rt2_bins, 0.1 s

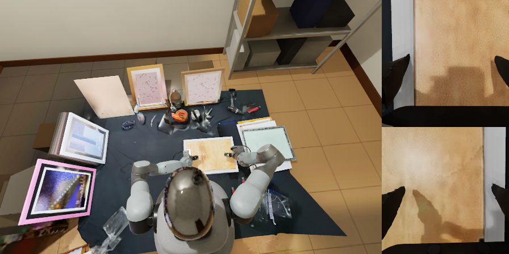R 400 -376 35, 37 15 -92, 0 -99 -16, 92. L 396 -16 34, 37 -15 -92, 0 -99 16, 92. Camera 60 -11 1523, 39 -2 -92, -7 -100 -1

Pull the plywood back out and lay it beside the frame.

0 128 131 128 128 128 128 0 128 125 128 128 128 128 0
